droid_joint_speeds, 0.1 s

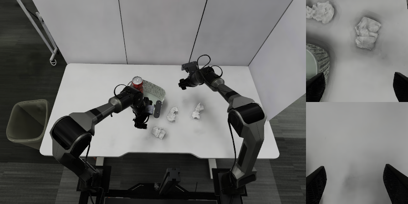R joints 21 116 -89 -4 42 2, 467 -134 122, 42 15 -90, 35 -94 0, 69. L joints -37 94 -64 -9 54 69, 250 77 133, 4 -20 -98, -98 18 -8, 85. Camera -119 46 931, 50 0 -87, 3 -100 1

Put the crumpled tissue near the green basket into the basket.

[0.00, 0.00, -0.01, 0.00, 0.00, -0.01, 0.30, -0.24, 0.57, -0.25, -0.03, -0.01, 0.41, 0.16]
